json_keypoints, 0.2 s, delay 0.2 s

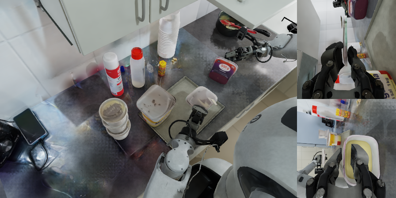R 392 -412 95, 63 74 -23, 9 -37 -92, 18. L 287 -44 144, 29 -95 -10, 0 11 -99, 8. Camera 169 358 820, 37 -37 -85, -69 -72 1
{"right": {"points": [316.9, -500.9, 123.1, 390.4, -404.7, 113.0, 394.0, -418.9, 77.4]}, "left": {"points": [252.2, 69.7, 156.2, 287.0, -43.0, 130.0, 287.0, -46.0, 157.6]}}

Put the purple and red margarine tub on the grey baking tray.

{"right": {"points": [313.1, -482.4, 144.5, 385.3, -386.4, 125.8, 389.8, -404.0, 92.1]}, "left": {"points": [252.4, 69.7, 156.1, 287.0, -43.3, 132.7, 287.0, -45.7, 154.7]}}
